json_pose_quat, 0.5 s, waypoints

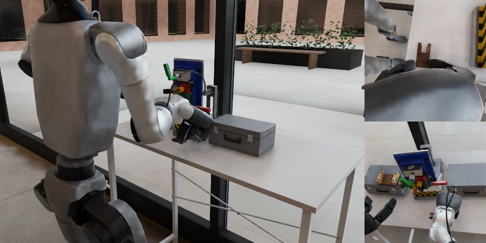R 301 -54 38, -9 43 -90, 99 12 -5, 23, tips -25 68 129, -23 97 123, -56 47 56. L 265 118 161, 88 -15 -45, 4 -93 37, 91, tips 18 24 125, 18 132 130, 44 34 51. Camera -389 -638 381, 72 62 -30, 65 -76 0
{"right": {"position": [0.301, -0.054, 0.038], "rotation": [0.182, -0.649, -0.727, -0.131], "gripper": 0.023, "thumb": [-0.025, 0.068, 0.129], "index": [-0.023, 0.097, 0.123], "middle": [-0.056, 0.047, 0.056]}, "left": {"position": [0.265, 0.118, 0.161], "rotation": [0.153, 0.844, 0.111, 0.502], "gripper": 0.091, "thumb": [0.018, 0.024, 0.125], "index": [0.018, 0.132, 0.130], "middle": [0.044, 0.034, 0.051]}}

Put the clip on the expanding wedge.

{"right": {"position": [0.264, -0.070, 0.123], "rotation": [0.006, -0.514, -0.857, -0.039], "gripper": 0.000}, "left": {"rotation": [0.152, 0.844, 0.112, 0.502], "gripper": 0.095, "index": [0.017, 0.131, 0.130]}}
